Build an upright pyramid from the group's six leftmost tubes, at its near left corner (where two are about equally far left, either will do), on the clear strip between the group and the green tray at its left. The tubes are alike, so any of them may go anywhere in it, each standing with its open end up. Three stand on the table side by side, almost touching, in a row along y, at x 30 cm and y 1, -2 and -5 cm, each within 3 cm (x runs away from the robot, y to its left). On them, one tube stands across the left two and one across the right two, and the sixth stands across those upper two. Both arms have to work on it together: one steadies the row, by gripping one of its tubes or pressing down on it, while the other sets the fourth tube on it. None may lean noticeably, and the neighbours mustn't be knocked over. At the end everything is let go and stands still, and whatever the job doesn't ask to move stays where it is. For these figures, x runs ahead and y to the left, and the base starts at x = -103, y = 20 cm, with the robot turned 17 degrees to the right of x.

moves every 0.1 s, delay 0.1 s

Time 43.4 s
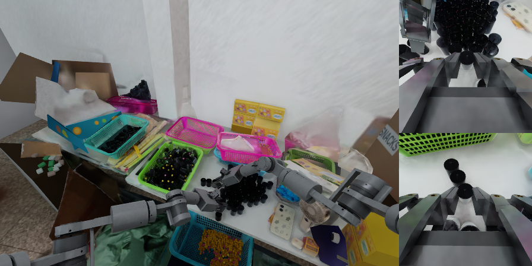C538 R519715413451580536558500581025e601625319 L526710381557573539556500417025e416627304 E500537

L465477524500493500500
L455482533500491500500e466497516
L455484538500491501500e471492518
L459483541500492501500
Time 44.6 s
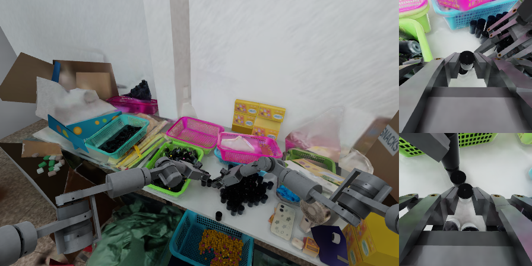C538 R519715413451580536558500581025e601625319 L508700415549573547570500428025e415615318 E500537

hold
hold
hold
L500505500
L499509499
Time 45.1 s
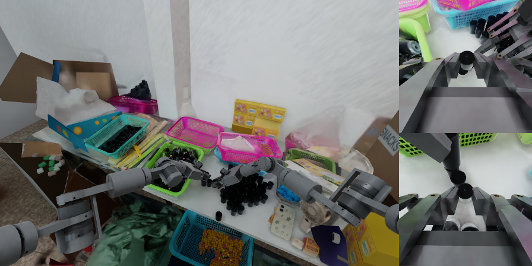C538 R519715413451580536558500581025e601625319 L508701415549573547570500428025e416614318 E500537

L500509499
L500509500
L500507499
L500504500
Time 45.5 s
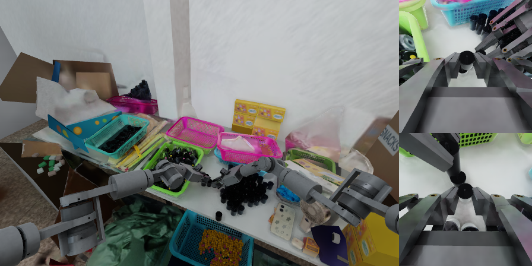C538 R519715413451580536558500581025e601625319 L508704414549573547569500428025e419614317 E500537

L500502500
hold
hold
hold
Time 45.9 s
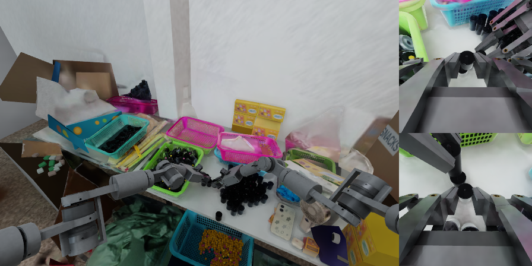C538 R519715413451580536558500581025e601625319 L508705415550573548569500428025e420614317 E500537

L500500500500499500522
L500500500500499500522
L500500500500500500517
hold
